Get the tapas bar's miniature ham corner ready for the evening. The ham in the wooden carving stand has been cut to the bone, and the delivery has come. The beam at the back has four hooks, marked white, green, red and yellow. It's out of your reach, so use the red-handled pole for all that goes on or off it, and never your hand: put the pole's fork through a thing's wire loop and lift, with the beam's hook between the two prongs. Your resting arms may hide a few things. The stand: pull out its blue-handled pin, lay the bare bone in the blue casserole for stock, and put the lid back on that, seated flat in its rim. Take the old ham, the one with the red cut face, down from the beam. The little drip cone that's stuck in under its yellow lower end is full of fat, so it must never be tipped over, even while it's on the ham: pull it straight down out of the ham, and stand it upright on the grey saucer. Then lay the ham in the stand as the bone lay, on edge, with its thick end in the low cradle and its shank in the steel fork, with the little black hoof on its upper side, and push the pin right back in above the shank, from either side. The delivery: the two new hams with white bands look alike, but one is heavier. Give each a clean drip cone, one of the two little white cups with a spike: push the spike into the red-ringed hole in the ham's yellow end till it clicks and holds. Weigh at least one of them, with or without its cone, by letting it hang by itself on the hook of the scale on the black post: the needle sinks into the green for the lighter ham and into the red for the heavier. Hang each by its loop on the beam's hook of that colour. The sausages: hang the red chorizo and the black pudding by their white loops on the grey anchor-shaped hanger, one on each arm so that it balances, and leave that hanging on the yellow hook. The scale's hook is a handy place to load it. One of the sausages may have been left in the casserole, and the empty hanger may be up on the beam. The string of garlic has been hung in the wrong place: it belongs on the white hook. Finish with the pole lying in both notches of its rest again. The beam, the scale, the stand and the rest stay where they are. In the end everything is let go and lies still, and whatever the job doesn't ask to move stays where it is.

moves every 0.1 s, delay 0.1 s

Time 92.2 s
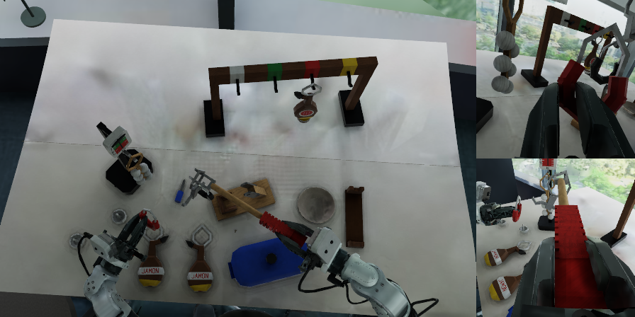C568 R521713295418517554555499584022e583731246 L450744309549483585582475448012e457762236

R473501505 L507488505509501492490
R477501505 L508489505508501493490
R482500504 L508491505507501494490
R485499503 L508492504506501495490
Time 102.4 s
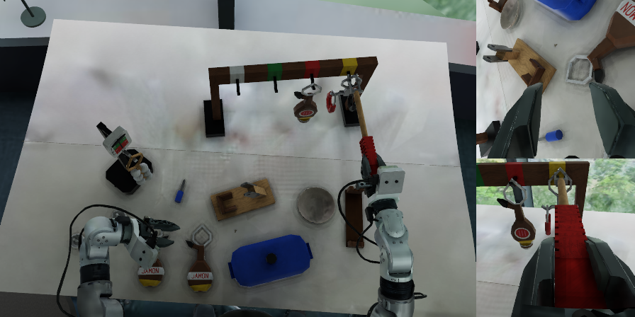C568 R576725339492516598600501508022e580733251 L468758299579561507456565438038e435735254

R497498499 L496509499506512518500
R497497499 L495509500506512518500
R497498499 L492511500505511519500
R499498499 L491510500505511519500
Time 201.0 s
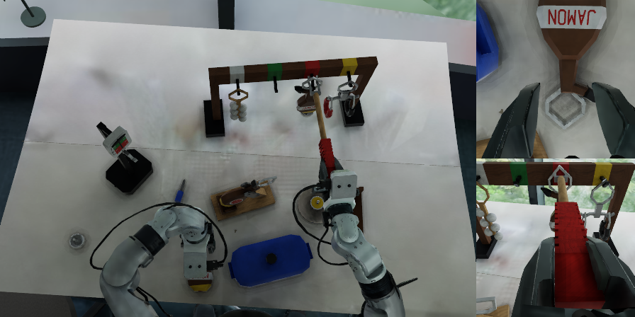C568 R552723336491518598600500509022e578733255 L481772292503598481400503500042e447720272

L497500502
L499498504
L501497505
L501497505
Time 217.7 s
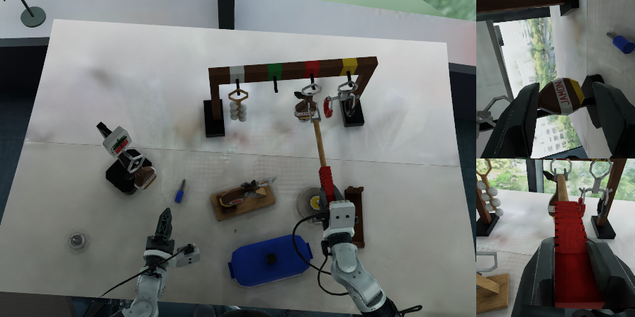C568 R553734323491518598600497510022e582739241 L463755312514522597490597479043e429735234

R501503500 L500490500508497478500
L500491500508497478500
L498494500507496478500
L497494500507496478500
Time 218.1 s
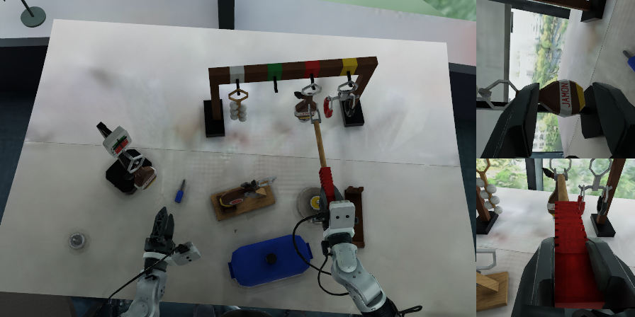C568 R553735323491519598600497509022e582739241 L462752313513509599518598489043e431740230

L496495500506495478500
L495496501506495478500
L494497501506495478500
L493498501506494479500
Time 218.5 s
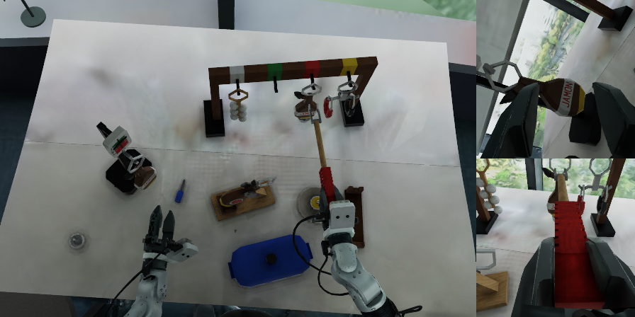C568 R553735323491519598600497509022e582739241 L460749314508498600544590498043e435746227

L493499501506494479500
L492499502505494478500
L492499503506493478500
L491499503506493478500
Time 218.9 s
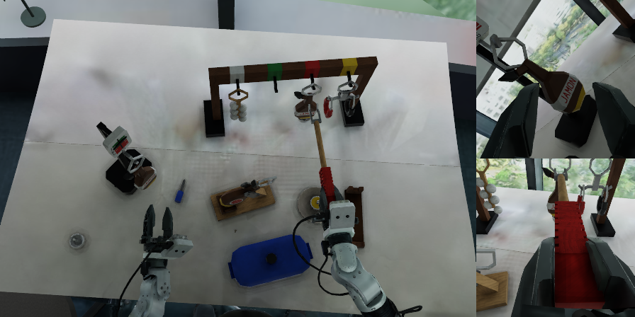C568 R553735323491519598600497509022e582739241 L457749315498491600565575508043e440751226

L491501503505493479500
L491502503505492479500
L491503503505492479500
L491504503504492478500
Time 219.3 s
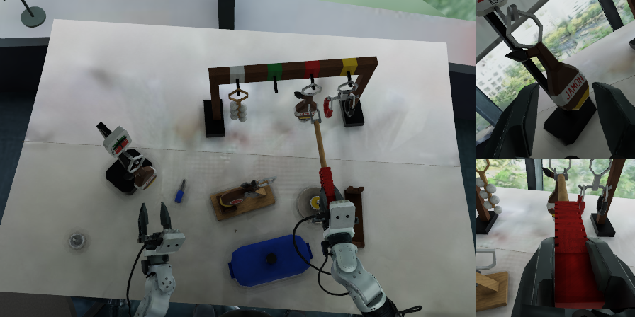C568 R553735323491519598600497509022e582739241 L453749317484488598581556520043e445756227

L492501506504491479500
L495499508504491479500
L497498510503491479500
L498498511502491480500
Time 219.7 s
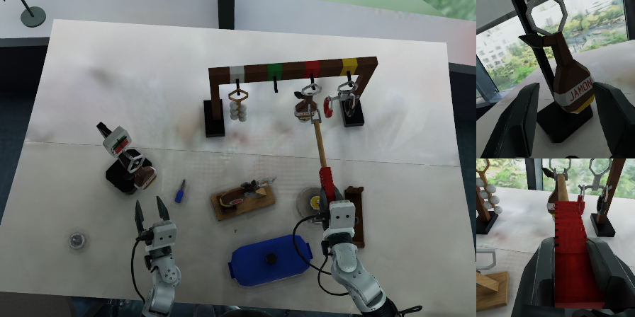C568 R553735323491519598600497509022e582739241 L450748320469489594589532533043e452760231

L501499508501494486500
L502501507500495488500
L503500506501496489500
L504499507501496488500
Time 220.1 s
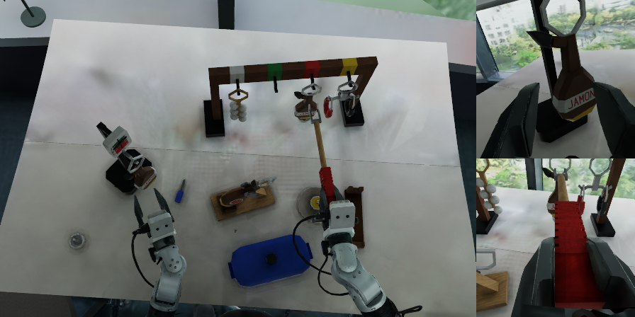C568 R553735323491519598600497509022e582739241 L448747323458494591589516542043e458762237

L504500505501497491500
L506500506500497491500
L506500507500497490500
L507499508501496489500
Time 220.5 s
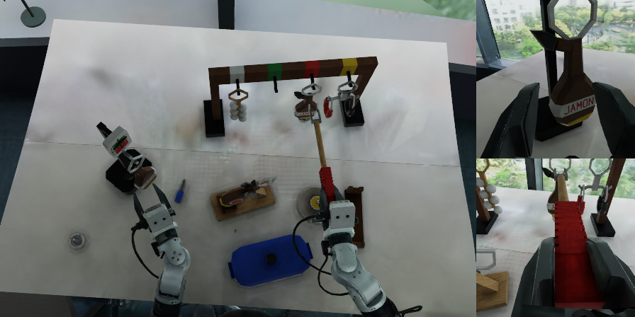C568 R553735323491519598600497509022e582739241 L448747325452498588588505548043e462763241

L507500505501498493500
L507501503500501496500
L508500501
L509499501
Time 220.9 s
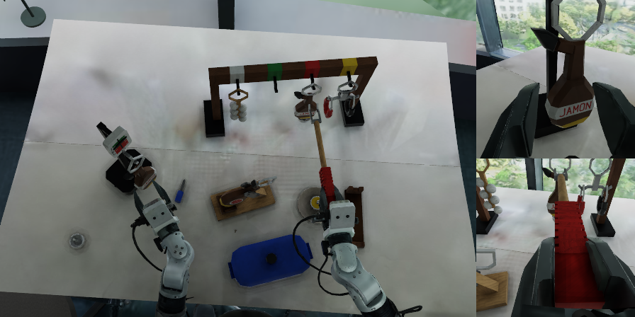C568 R553735323491519598600497509022e582739241 L447747326448502585585499552043e465762244

L509497501
L509496501502502500500
L509498501
L506498501
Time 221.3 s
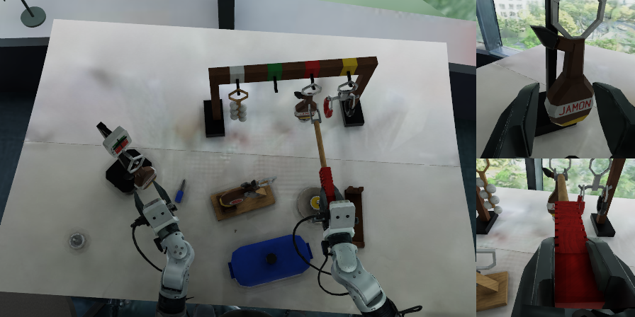C568 R553735323491519598600497509022e582739241 L448747326449503586586498552043e465762244

L503499501
hold
hold
hold
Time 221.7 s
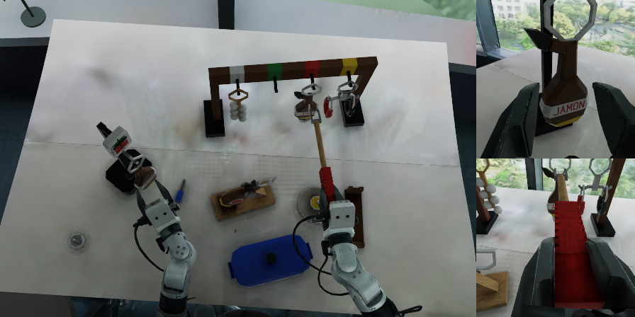C568 R553735323491519598600497509022e582739241 L449746327449502586586498551043e465762245

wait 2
L497501507
L493501514501500501500
L491502517
L488502515
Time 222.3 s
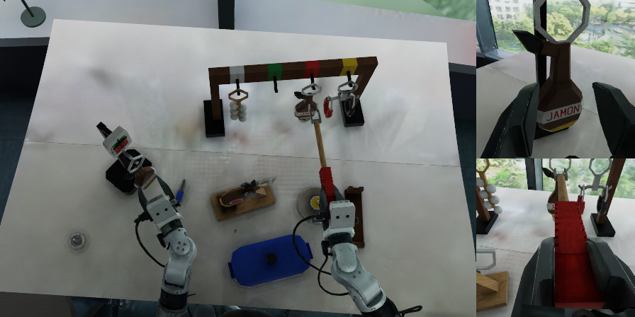C568 R553735323491519598600497509022e582739241 L449747330450501587587498550043e466762247

L488501513
L488500512
L488500511
L489500511500499501500
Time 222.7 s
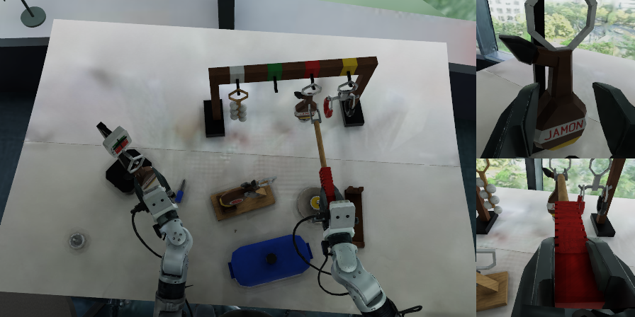C568 R553735323491519598600497509022e582739241 L446747335450500586586499550043e465760250

L491501507
L494500503
L496499500500499500465
L496497500501499500465
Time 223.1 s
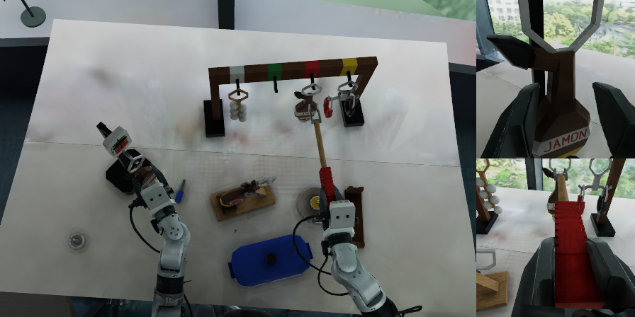C568 R553735323491519598600497509022e582739241 L445748337450501586586499550035e464759252

L496497500501500500480
L497498500500500500486
L497498500500499500486
L498499499500499500486
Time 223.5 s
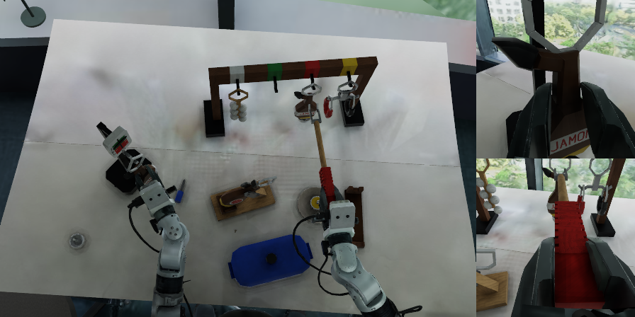C568 R553735323491519598600497509022e582739241 L445747337450500586586499550023e464759253

L499492499
L499485499
L499480500
L499479500
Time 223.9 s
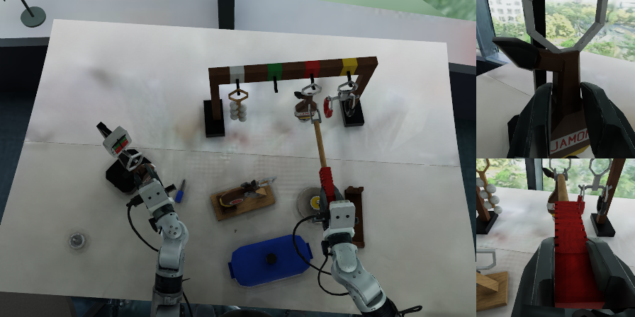C568 R553735323491519598600497509022e582739241 L444744337449500586586499551023e464758253

L505484496
L511488492
L515493490
L516498491
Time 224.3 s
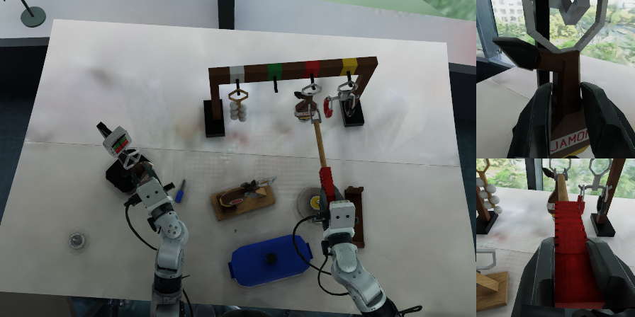C568 R553735323491519598600497509022e582739241 L445739336448500585585499552023e464758255

L515500492
L511499494
L510500495
L510500495
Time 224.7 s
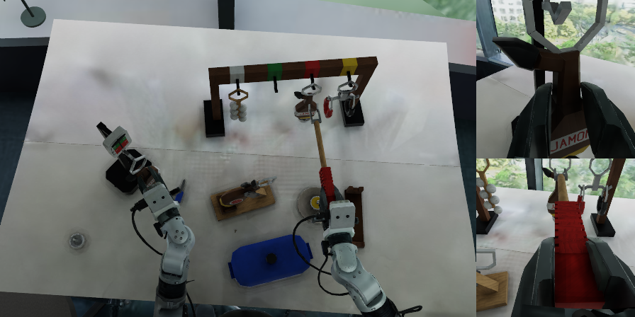C568 R553735323491519598600497509022e582739241 L448738333448500586586499552023e465759253

L510501494
L510500494
L509500496
L507500498
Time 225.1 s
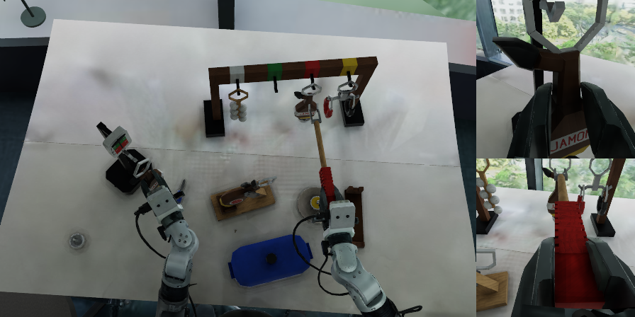C568 R553735323491519598600497509022e582739241 L450738331448500586586499552022e466759252

L504501499
L503501499
L503501500
L503501500
L503501500
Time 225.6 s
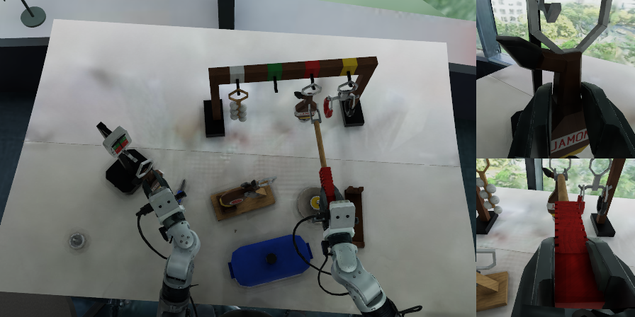C568 R553735323491519598600497509022e582739241 L451738331448500586586499552022e467759252

L502501500
hold
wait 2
L493503493
L486507487500499500490
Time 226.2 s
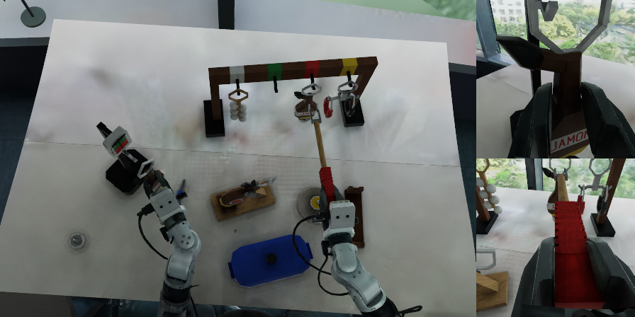C568 R553735323491519598600497509022e582739241 L452739330449500586586499551022e467760251

L479509480500498500490
L473508476500497500490
L475506479
L475505479501497500490
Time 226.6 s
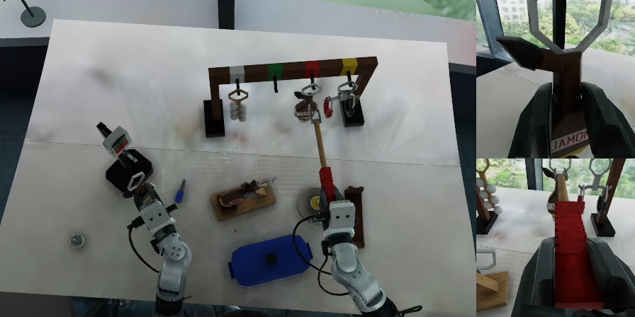C568 R553735323491519598600497509022e582739241 L445744324447502585585501553022e464762244

L473507477501497499490
L473508476501497500490
L475505479
L479503483502498500490
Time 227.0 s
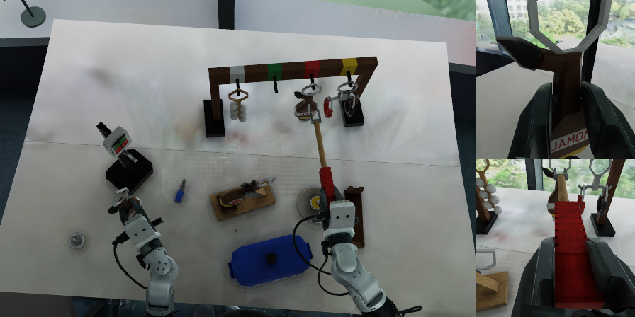C568 R553735323491519598600497509022e582739241 L436748316444503583583501556022e461763235

L482502486
L485501488501498500490
L487501489
L490500492
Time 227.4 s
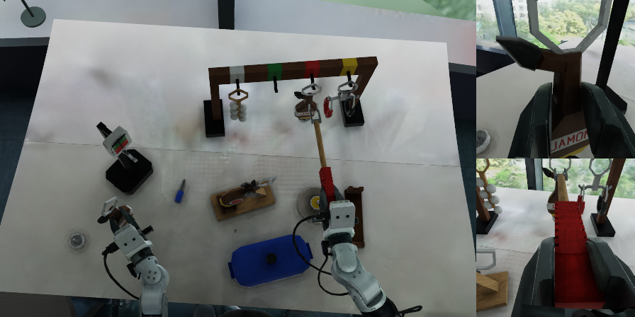C568 R553735323491519598600497509022e582739241 L431750311443502582582500557022e459763230

L491500494
L491500494500499501490
L490502493
L490502492
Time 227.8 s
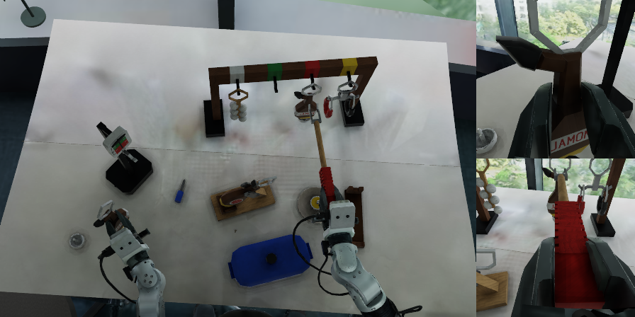C568 R553735323491519598600497509022e582739241 L429750310443502582582500557022e459763228

L490502492500498501490
L492501494
L493500497
L494501497
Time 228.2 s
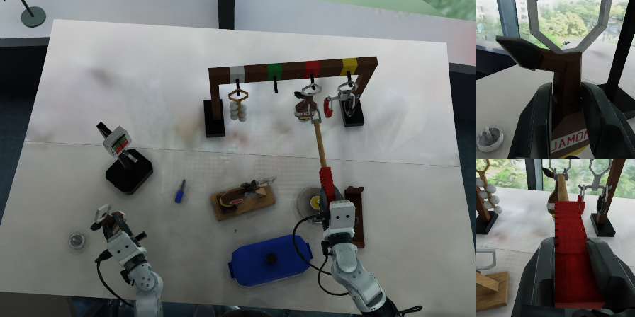C568 R553735323491519598600497509022e582739241 L427750308442501582582500558022e458763226

L495501497
L495501498
L495501498
L496501498
L498501498
